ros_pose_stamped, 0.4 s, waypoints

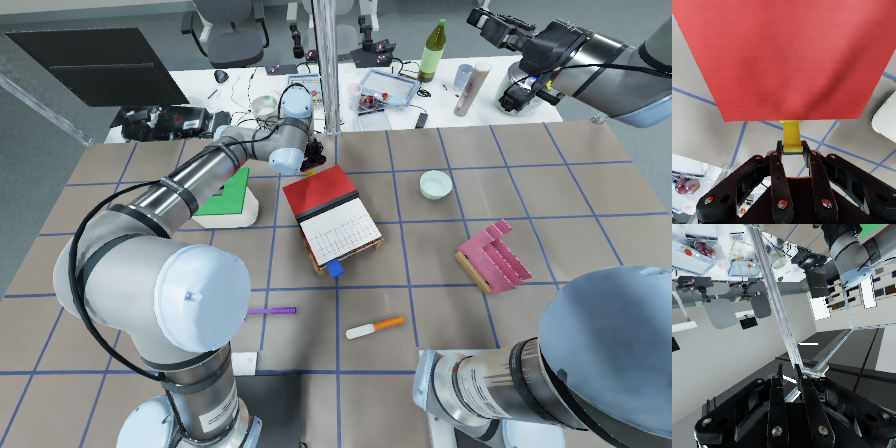R 705 -298 568, 77 64 2, -62 73 30, 22. L 741 99 135, 22 10 -97, -42 91 0, 34. Camera 181 -34 810, 42 3 -91, -2 -100 -5
right_pose: {position: {x: 0.7052, y: -0.2977, z: 0.5678}, orientation: {x: -0.136, y: 0.686, z: 0.341, w: 0.629}}
right_gripper: {position: 0.0216}
left_pose: {position: {x: 0.7410, y: 0.0992, z: 0.1349}, orientation: {x: -0.211, y: 0.970, z: 0.025, w: 0.119}}
left_gripper: {position: 0.0343}

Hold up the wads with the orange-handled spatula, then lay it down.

right_pose: {position: {x: 0.7051, y: -0.2977, z: 0.5677}, orientation: {x: -0.136, y: 0.685, z: 0.340, w: 0.629}}
right_gripper: {position: 0.0221}
left_pose: {position: {x: 0.7239, y: 0.0939, z: 0.1739}, orientation: {x: -0.211, y: 0.970, z: 0.026, w: 0.118}}
left_gripper: {position: 0.0443}
